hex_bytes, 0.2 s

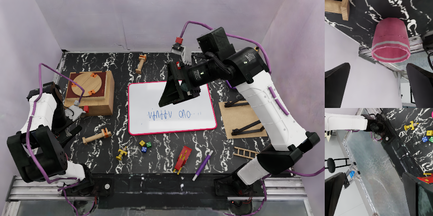R 24 540 347, -84 54 -2, 44 71 54, 91. L -427 814 331, -20 97 -15, 81 7 -59, 90. Camera 930, 1 86 51, 100 -1 0

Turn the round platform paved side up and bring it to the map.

8008008008008008000038B07837C480B8B975A1D4
